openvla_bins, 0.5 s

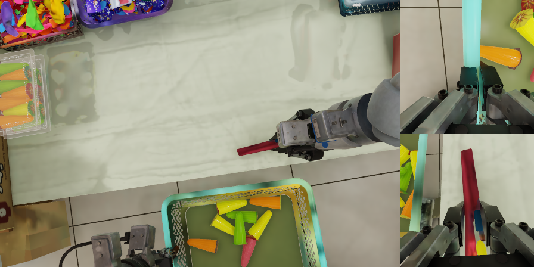R 148 21 823, -45 18 87, -16 -98 12, 18. L -52 245 879, 40 -3 91, 90 -18 -40, 3. Camera 1090, -11 -10 -99

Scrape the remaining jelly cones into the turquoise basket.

175 82 142 128 128 128 0 65 88 62 130 128 128 0
